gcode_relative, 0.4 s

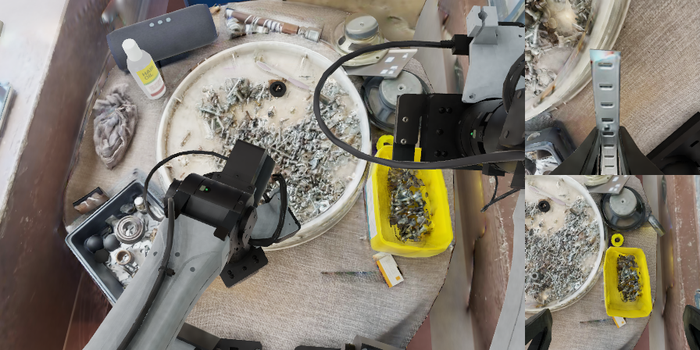R 271 -170 317, 47 0 -88, 1 -100 1, 98. L 159 76 90, -1 1 -100, -81 -58 1, 15. Camera 58 1 718, 35 6 -93, 8 -100 -4

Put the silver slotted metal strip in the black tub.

T2 G91 G1 X2.0 Y49.0 Z8.1 A-0.4 B-0.5 C10.0 S0.0
